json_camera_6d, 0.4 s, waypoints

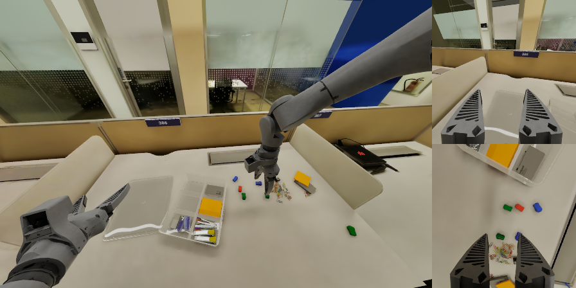R 227 202 600, 10 79 60, -27 -56 78, 83. L -384 170 425, -33 -22 92, 93 -22 28, 119. Base. Camera 631, 0 -78 -62
{"right": {"position": [0.227, 0.202, 0.600], "rotation": [-0.957, 0.244, -0.157, -0.272, -0.559, 0.784], "gripper": 0.083}, "left": {"position": [-0.384, 0.170, 0.425], "rotation": [-0.139, -0.950, -0.281, 0.935, -0.219, 0.280], "gripper": 0.119}, "base": [0.000, 0.000, 0.000]}

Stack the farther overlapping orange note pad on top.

{"right": {"position": [0.368, 0.173, 0.630], "rotation": [-0.860, 0.352, -0.371, -0.508, -0.503, 0.700], "gripper": 0.085}, "left": {"position": [-0.384, 0.170, 0.425], "rotation": [-0.139, -0.949, -0.281, 0.935, -0.219, 0.279], "gripper": 0.119}, "base": [0.000, 0.000, -0.001]}
